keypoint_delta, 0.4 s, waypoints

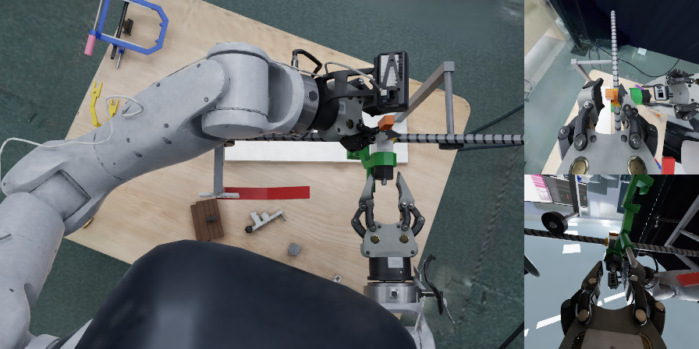R 178 736 111, 0 3 100, -99 16 -1, 34. L 181 705 186, 87 50 -1, -2 1 -100, 23. Camera 1092, 0 99 16, 100 0 0

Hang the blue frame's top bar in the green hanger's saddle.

R501501467495503499504502499 L466481501500500505500500496
